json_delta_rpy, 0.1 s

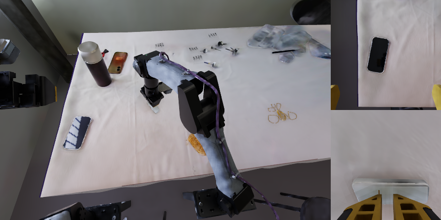R 425 -13 24, -3 -1 -100, -86 -50 3, 7. L 278 281 312, 44 0 -90, 1 -100 0, 93. Camera 57 3 584, 50 -11 -86, -12 -99 6

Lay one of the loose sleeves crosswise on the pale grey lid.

{"right": {"position": {"x": -17.2, "y": -19.8, "z": 1.2}, "rotation": {"roll": -0.2, "pitch": 0.5, "yaw": 7.5}, "grip": 0.07}}
